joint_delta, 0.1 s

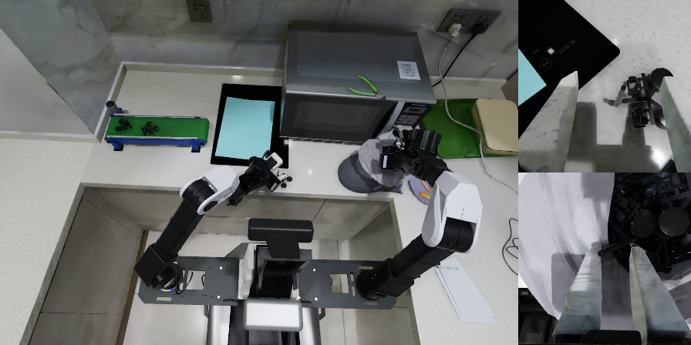R joints -12 102 -62 14 7 -9, 382 -380 165, 60 1 -80, 0 -100 -2, 23. L joints -44 134 -53 -50 -4 1, 379 -20 52, 59 -62 -52, -74 -67 -4, 58. Camera -105 49 970, 46 0 -89, 3 -100 2

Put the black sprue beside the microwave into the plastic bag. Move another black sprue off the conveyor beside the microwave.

R507469445546495504501 L512437519547499501507
